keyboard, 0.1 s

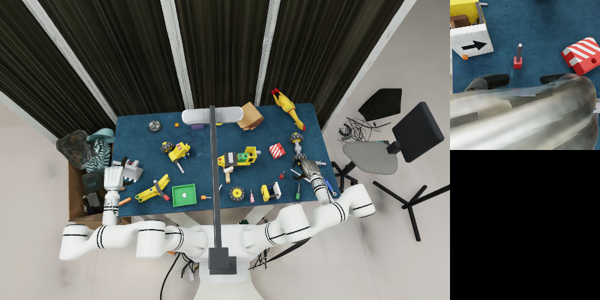R 354 1269 523, -64 75 15, 9 -12 99, 43, tips -7 86 129, -20 123 150, -18 82 83, -33 77 73, -53 77 67. L -456 1150 478, 30 74 60, -18 -58 80, 101, tips -2 58 157, 7 156 160, 19 77 104, 39 77 99, 54 76 80. Camera 1356, 0 89 45, 100 0 0

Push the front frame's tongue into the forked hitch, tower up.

R> a2 f4 s1 k1 j1 x5
